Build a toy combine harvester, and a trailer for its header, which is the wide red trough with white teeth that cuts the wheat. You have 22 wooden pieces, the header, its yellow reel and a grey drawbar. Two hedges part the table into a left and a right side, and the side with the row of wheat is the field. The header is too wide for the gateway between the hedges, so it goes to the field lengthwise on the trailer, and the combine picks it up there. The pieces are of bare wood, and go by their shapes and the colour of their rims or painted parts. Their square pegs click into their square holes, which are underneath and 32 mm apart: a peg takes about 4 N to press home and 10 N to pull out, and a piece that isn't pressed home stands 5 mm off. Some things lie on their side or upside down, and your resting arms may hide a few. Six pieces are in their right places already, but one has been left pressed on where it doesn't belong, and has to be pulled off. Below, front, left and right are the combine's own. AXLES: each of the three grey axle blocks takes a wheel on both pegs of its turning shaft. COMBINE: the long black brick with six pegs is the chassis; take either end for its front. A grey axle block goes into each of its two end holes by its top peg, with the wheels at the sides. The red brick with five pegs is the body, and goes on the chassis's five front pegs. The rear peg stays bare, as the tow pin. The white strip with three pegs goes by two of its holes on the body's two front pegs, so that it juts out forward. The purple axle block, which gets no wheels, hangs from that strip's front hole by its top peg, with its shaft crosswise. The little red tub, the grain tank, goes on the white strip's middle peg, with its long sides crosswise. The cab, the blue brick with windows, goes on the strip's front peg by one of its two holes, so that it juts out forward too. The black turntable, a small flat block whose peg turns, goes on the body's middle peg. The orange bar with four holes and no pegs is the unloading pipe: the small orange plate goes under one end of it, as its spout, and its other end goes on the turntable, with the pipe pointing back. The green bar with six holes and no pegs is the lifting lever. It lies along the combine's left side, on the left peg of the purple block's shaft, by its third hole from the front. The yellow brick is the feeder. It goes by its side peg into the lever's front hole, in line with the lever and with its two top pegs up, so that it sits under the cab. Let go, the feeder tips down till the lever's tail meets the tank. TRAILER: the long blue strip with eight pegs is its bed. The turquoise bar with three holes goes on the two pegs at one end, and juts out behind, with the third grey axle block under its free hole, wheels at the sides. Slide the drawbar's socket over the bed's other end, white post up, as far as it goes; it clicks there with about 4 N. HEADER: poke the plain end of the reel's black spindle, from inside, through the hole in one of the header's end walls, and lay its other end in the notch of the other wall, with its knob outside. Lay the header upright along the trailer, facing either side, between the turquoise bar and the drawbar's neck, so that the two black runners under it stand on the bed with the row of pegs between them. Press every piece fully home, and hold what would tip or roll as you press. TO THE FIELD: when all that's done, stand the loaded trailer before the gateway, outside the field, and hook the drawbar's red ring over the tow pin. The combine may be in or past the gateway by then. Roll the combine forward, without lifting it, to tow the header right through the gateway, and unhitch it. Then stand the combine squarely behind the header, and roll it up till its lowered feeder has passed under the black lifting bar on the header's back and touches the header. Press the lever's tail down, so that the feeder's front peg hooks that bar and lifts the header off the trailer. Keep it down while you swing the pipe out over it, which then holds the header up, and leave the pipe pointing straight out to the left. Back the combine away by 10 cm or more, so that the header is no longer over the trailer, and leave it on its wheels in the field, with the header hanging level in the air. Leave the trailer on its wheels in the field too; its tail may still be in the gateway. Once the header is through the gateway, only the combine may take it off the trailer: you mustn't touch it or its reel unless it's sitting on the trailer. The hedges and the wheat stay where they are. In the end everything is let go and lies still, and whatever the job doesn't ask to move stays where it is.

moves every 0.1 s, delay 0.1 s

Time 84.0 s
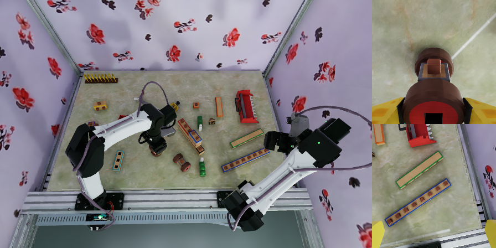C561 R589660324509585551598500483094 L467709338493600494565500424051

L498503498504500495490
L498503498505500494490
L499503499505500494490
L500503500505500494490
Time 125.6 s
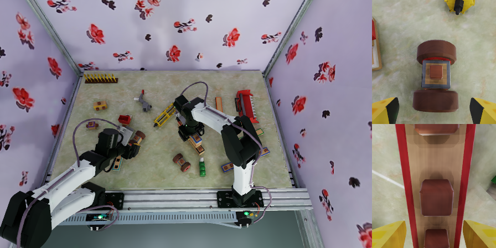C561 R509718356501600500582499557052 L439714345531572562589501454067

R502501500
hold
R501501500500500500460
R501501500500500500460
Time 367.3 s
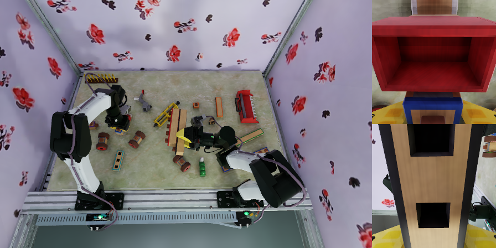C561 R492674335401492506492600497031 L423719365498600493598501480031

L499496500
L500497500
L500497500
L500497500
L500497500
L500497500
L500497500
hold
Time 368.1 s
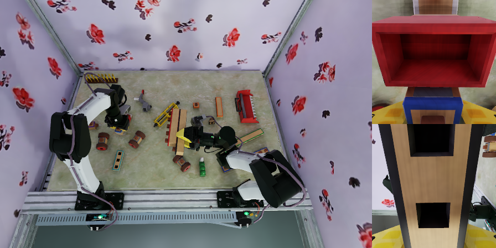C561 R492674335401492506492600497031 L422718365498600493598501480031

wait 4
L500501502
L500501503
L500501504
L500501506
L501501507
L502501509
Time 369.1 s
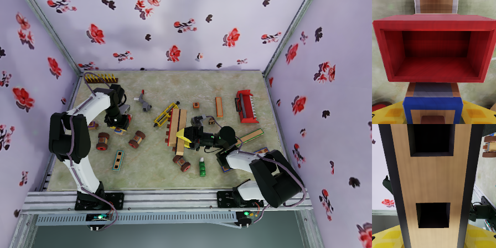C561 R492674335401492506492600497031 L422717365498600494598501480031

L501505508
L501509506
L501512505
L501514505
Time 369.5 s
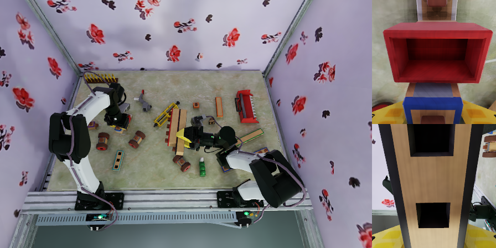C561 R492674335401492506492600497031 L422716366498600495598501480031

L501515505
L501517504498500500490
L502517504
L503518504497500499490
L504518504
L505517504
L505515504
L506515505
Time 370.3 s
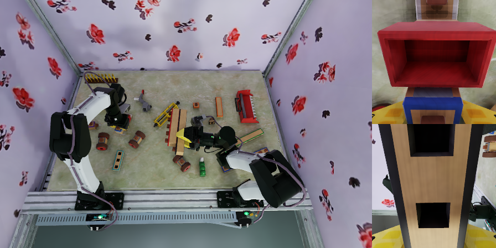C561 R492674335401492506492600497031 L422717366498600494598501480031

L506515505
L506515505
L507515505
L507515505
L504512505
L500508506501500500490
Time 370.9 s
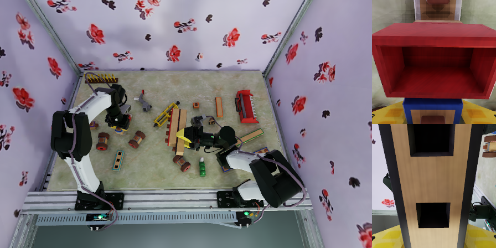C561 R492674335401492506492600497031 L422719365498600492598501481031

L501508506
L502508506
L503508505
L503508505
L503508505
L503508505
L503508505
L503508505
L503507504
L502507504
L501507504
L501507504
L502507504
L502507504
L502507504
L501507504
L501507504
L501507504
L501503503
L501498502
L500494501
L500490500
L500490501
L500491501
L500491501
L501491500
L501491500
L501491500
L500492500
L500491500
L500492500
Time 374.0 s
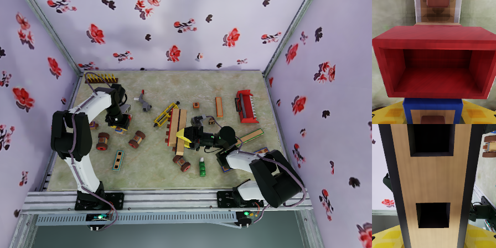C561 R492674335401492506492600497031 L423719366498600493598501481031

L500492499
L500493499
L500493499
L500493498
L500493498
L500493498
L500493498
L500493498
L500493499
L500493498
L500494498
L500496497
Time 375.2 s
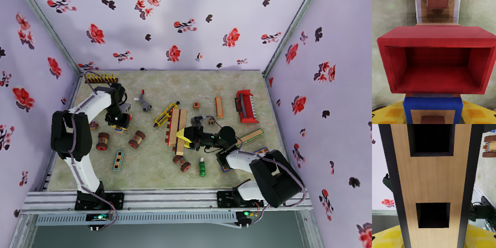C561 R492674335401492506492600497031 L423718367498600493598501481031

L500496497
L500496497
L499496497
L499496497
L499496497
L500496498
L500496498
L500496498
L500496498
L501496498
L502496498
L502496499
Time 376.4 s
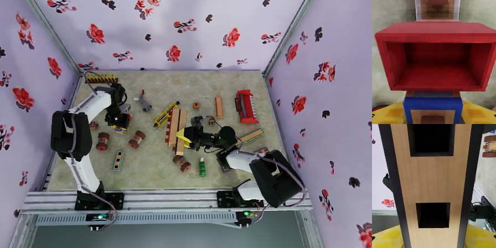C561 R492674335401492506492600497031 L423718366498600492598501481031

L501496500
L501496500
L501496500
L501497500
L501497500
L501497500
L501497500
L501497500
L501497500
L501497500
L501497500
L501497500
hold
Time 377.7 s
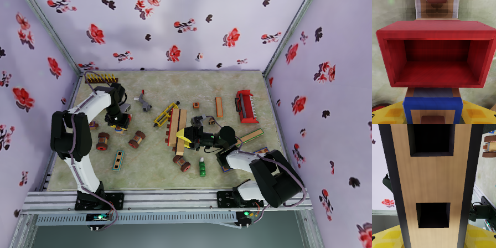C561 R492674335401492506492600497031 L423717366498600493598501481031

hold
hold
hold
L501500500
L501500500500501500490
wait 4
L501501501
L501501503
L501501504
L501502504
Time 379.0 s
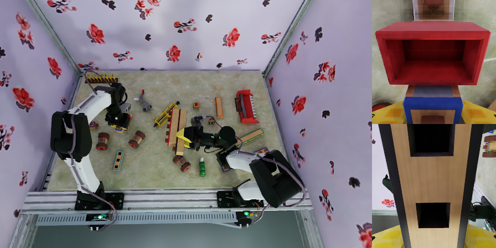C561 R492674335401492506492600497031 L423716367498600494598501481031

L500506502
L500509501
L500512501
L500515501
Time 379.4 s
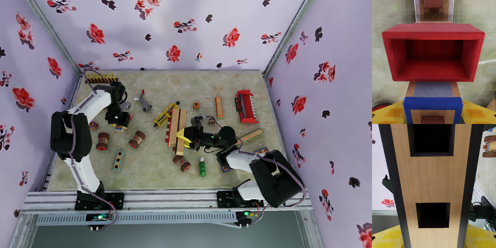C561 R492674335401492506492600497031 L423715367498600495598501481031

L500517501
L500519501
L500520500
L500520500497500501490
L501521500497500501490
L502521499496500501490
L501521499496500500490
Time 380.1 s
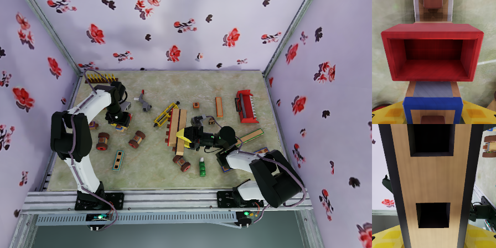C561 R492674335401492506492600497031 L424715367498600495598501481031

L501521499496500500490
L498521500497500500490
L496521500497500501490
L496521500497500501490
L497521499497500501490
L498520498497500500490
L499520498496500500490
L498521497496500500490
L498520497496500501490
L498520497496500501490
L497520497496499501490
L498521497496500501490
L498520497496500500490
L498520497496500500490
L498521497496500500490
L498520497496500501490
L497521497496500501490
L497520497496500501490
L498520497496500501490
L498521497496500500490
L498520497496500500490
L498521497496500500490
L500500500500500500490
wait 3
L499503500
L498507499498500500490
L498509499
L498509499
L498508499
L498508499
L498508499
L498508499
L498508499
L498508499
L498508499
L499508499
L499508499
L499508499
L499508499
L499507499
L499505499
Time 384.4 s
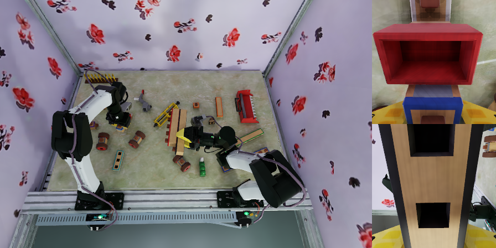C561 R492674335401492506492600497031 L424717368498600494598501480031

L499503499
L499503499
L499503499
L499503499
L499502499
L499503499
L499502499
L499502499
L499502499
L499502499
L499502499
L498502499
L497501500500499500490
L498500500
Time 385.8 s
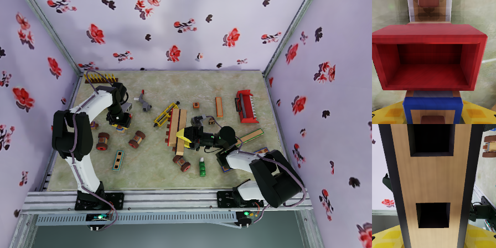C561 R492674335401492506492600497031 L424718367498600494598501480031

L498500500
hold
hold
L498499501
L498499501
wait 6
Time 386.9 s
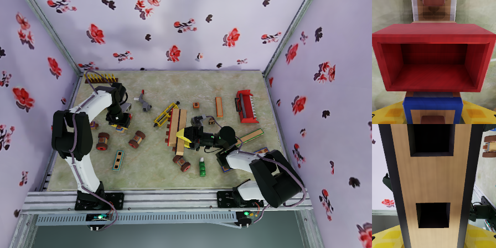C561 R492674335401492506492600497031 L423718367498600494598501480031

hold
L501499503
L501499505502500500490
L501499506
L502499508503500500490
L502500507
L501500506
L502502505
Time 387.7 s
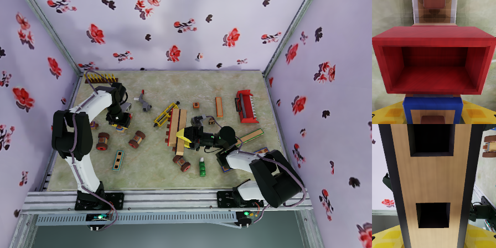C561 R492674335401492506492600497031 L423718368498600495598501480031

L502503504
L501505503
L501507501
L501508500
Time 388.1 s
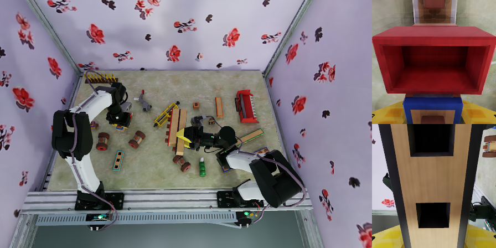C561 R492674335401492506492600497031 L423718369498600496598501480031

L501507499
L502505500
L502505499
L502504499
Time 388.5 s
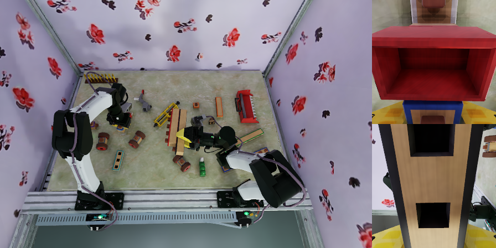C561 R492674335401492506492600497031 L423720369498600496598501480031

L502504499
L501503499
L499503500
L499503499499500500490
L499503499
L500502498
L501502497498500500490
L501502497
L501502497
L500501497
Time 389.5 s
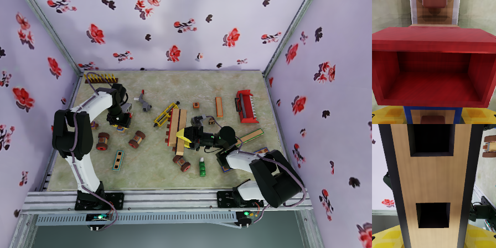C561 R492674335401492506492600497031 L423720369498600496598501481031

L500501497
L500501497
L500501497
L500501497
L500501497
L500501497
L500501497
L500501497
L500501497
L500501497
L500501497
L500501497
L500507496496500501490
L499513494493500501490
L499517491491500501490
L498518488491500501490
L498520486491500501490
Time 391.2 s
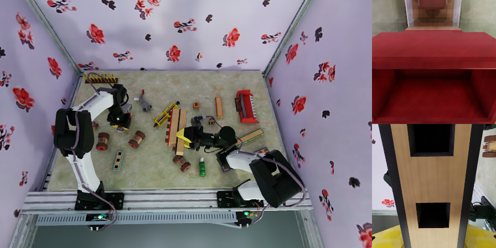C561 R492674335401492506492600497031 L423722369498600493598501481031

L497523484490500501490
L497522484490500501490
L498522484490500501490
L498522484490500501490
L498522484490500501490
L498516489493500501490
L499509494496500501490
L500504498498500500490
L500499501500500500490
L500495501
L500492501
L500492501
L500492502
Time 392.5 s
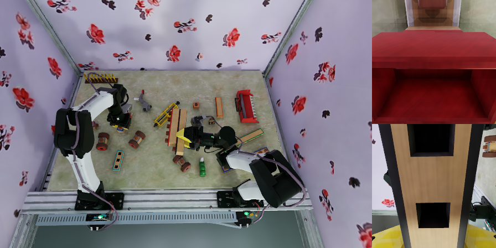C561 R492674335401492506492600497031 L423722368498600492598501481031

L501493505
L501493506
L501493506
L501493506
L501493506
L501493506
L501493506
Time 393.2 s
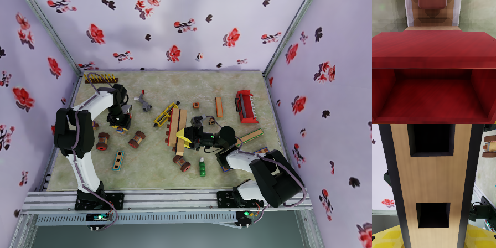C561 R492674335401492506492600497031 L423721367497600491598501481031

L501494506
L501496505
L501497504
L501497505
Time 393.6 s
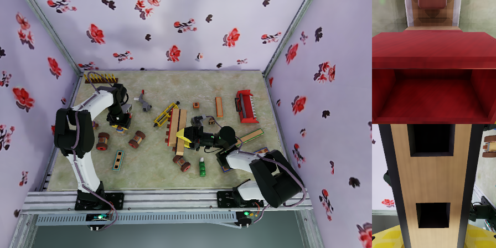C561 R492674335401492506492600497031 L423721368497600491598501481031

L501497505
L501497505
L501497505
L501497505
L501497504
L501498503
L500498503
L500498503
L501498503
L501498503
L501498503
L501498503
L500498503
L500498503
L500498503
R499498504496500498490 L500502502
R498496509493501496490 L500506500500500500490
R497498515487501492490 L500506500500500500518
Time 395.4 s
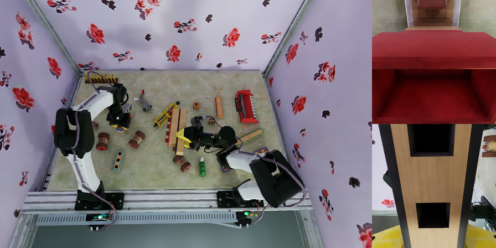C561 R492674335400493507493600496031 L423720368498600491598501481031

R497499519482501490490 L500506500500500500518
R500505520478501488490 L500498501500500500516
R502513518474501487490 L501490501
R504515513473500486490 L501482502
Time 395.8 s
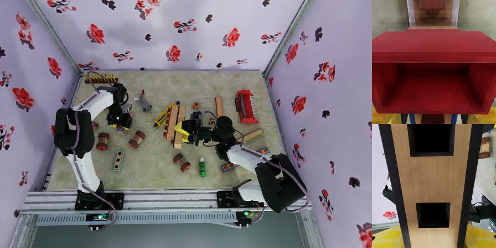C561 R491673341400502509500598481031 L423720368498600491598501481048

R506513508472499487490 L501475501
R508509502473499488490 L500481498
R510507498473498488490 L500488494
R511504492472498489490 L499494492
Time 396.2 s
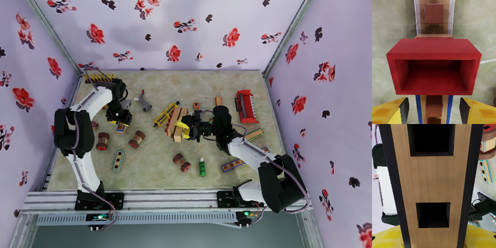C561 R492676346402517510511590457031 L423715370498600493598501481048

R512501489472498490490 L500495494
R514499483471497491490 L500495496
R515497479471497492490 L500495496
R515494476472497493490 L500495496
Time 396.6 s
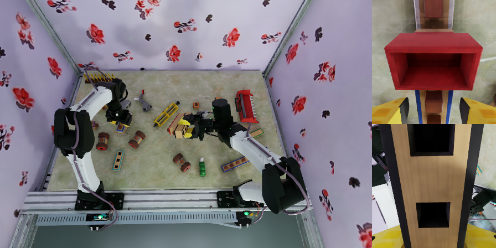C561 R495677347405531506519573434031 L423715370498600492598501481048

R513493475475497495490 L500495497
R511492475478497497490 L500495496
R509492477482496499490 L500495496
R508491478484496500490 L500495497
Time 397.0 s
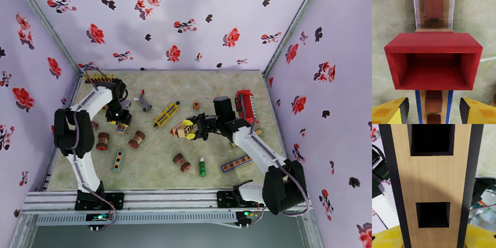C561 R498677344407538502523559423031 L423715370498600492598501481048

R507489479485497500490 L500495496
R507488480485497501490 L500495496
R507487480486497501490 L500495497
R506488483488497502490 L500495497
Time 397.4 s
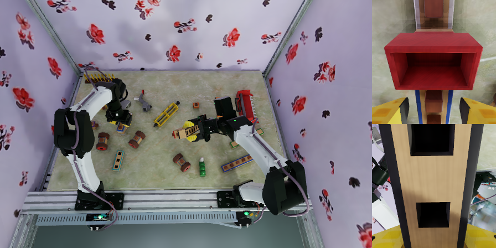C561 R500677341409541498524550417031 L423715370498600492598501481048

R504488484491497503490 L500495496
R502489485493496504490 L500495497
R501488487494496504490 L500495497
R501487487495496505490 L500495497
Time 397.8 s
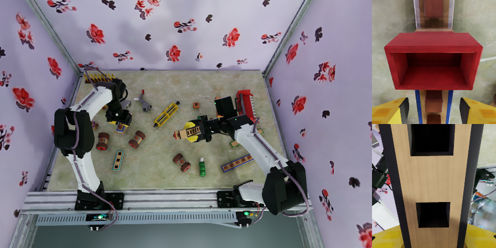C561 R501677340410543496525546415031 L423715370498600491598501481048

R501487488495497505490 L500495497
R501487488495497505490 L500495497
R501487488495497505490 L500495497
R501488489495497505490 L500495498
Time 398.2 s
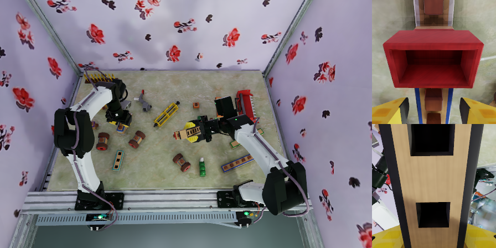C561 R501677340410542496525546415031 L423715369497600491598501481048

R501488489495497505490 L500495499
R501488489495497505490 L501496500
R501488489495497505490 L501496500
R501488489495497505490 L501496501
R501488489495497505490 L500496501
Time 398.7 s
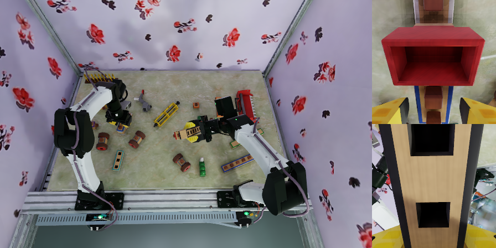C561 R501677340409542496525546415031 L423715369497599490598501481048

R500489490495497504490 L500496501
R500492492496497503490 L500496501
R499495495497498502490 L501496501
R500497496 L501496501
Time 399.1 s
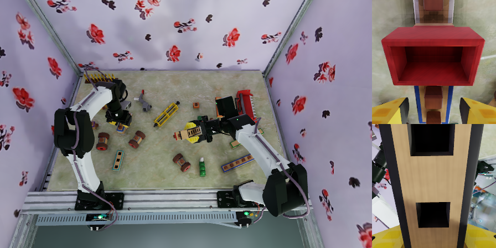C561 R501675338408539493525544414031 L423715369497599490598501481048

R500498497 L500496501
R500498498 L500496501
R500499498 L500496501
R500498498 L501496501
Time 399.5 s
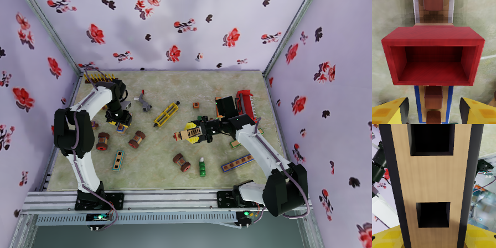C561 R501675338408539493525543413031 L423715369497599490598501481048

R500498498 L501496501
R500498498 L501496501
R500498498 L500496501
R500498498 L500496501
L500496501
L501497501
L501497501
L500497501
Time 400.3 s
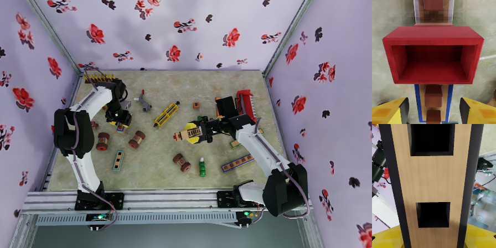C561 R501674337408538492526543413031 L423715369497599490598501481048

L500497501
L500497501
L500497501
L500497501
L501497501
L501497501
L501498501
L500498500
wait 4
L507487502504502498500
L513474505508503495500
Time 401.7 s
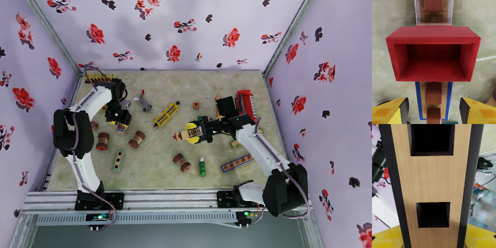C561 R501674337408538492526543413031 L423714369498600491598501481048

L523466508514506491500
L533465510518509488500
L539471511520511486510
L541480513521512485510
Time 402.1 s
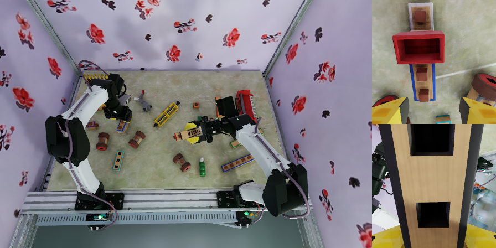C561 R501674337408538492526543413031 L430700370505600508597497475052

L540487512520513485505
L541488514521513485500
L542485515523514484500
L543482515524515484500
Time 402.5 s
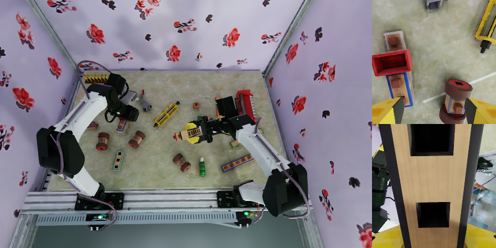C561 R501674337408538492526543413031 L438696370517596522593491465057

L543479514525516484500
L544478513525516484500
L544477510525516484500
L544475509526517483500
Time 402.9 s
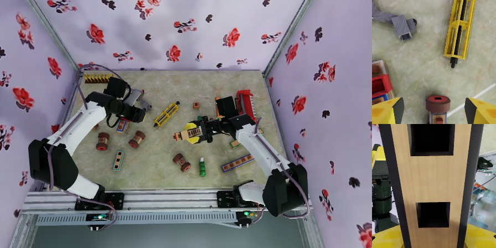C561 R501674337408538492526543413031 L448690370532587537587488452057

L543473506526517483500
L542471505527517483500
L541469502527518484500
L541467499528518484500
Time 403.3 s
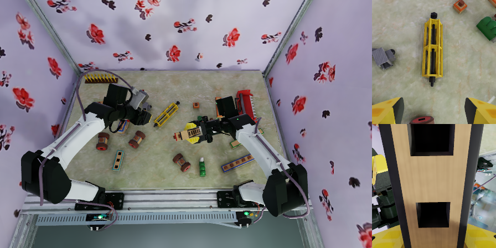C561 R501674337408538492526543413031 L458684367549574547578488438057

L540466496528518484500
L539465493528518484500
L537465490529519484500
L535464487529519484500
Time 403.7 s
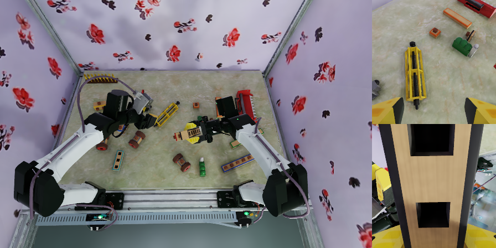C561 R501674337408538492526543413031 L467678363564557551566493425057

L533465484529519484500
L532464481530518483500
L530464477530518483500
L528464474530518484500
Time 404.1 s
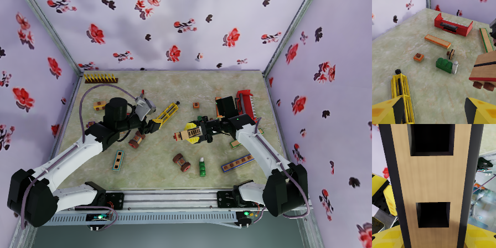C561 R501674337408538492526543413031 L474673356578539550553502415057

L525464471531518484500
L523465469531518483500
L520469465531518483500
L519470463531518483500
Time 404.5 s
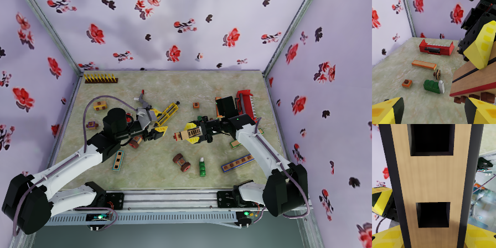C561 R501674337408538492526543413031 L481668348588519543540515410057

L517474463530516484500
L515476466528514484500
L512479470526512485500
L508481479521508488500
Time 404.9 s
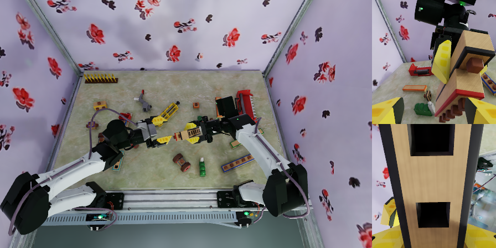C561 R501674337408538492526543413031 L486665338595502531529529409057

L508489486516506491500
L508497490513505493500
L509505491510504494500
L508507491509504495500
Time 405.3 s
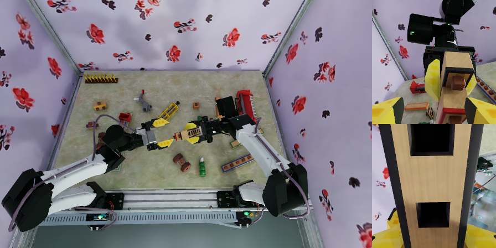C561 R501674337408538492526543413031 L488663334596492525526538411057

L507504491509503495500
L506502492509503495500
L506503493508502495500
L504504494507502495500
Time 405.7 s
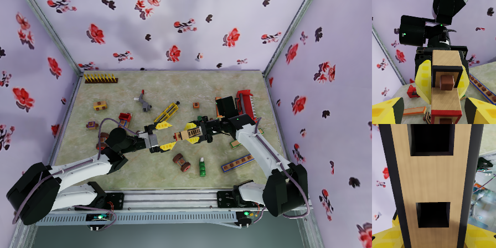C561 R501674337408538492526543413031 L491665332597489522524541412057

L502503495506501496500
L501501496506501496500
L501500496505501497500
L501501496505501497500
